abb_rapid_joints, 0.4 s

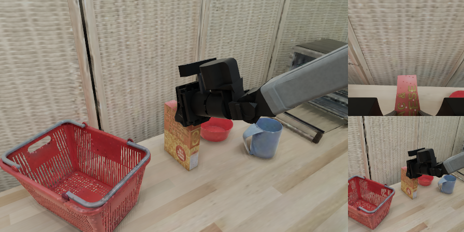R joints 19 100 60 18 15 6, 483 121 139, 93 4 -36, 4 -100 0, 25. Camera 4 465 497, 72 -47 -51, -55 -84 1
MoveAbsJ [18.7,100.2,59.6,18.4,15.3,6.4], vmax, fine, tool0;
g_MoveTo 25.3;

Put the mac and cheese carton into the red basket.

MoveAbsJ [19.2,95.8,62.7,13.8,13.7,5.8], vmax, fine, tool0;
g_MoveTo 17.4;
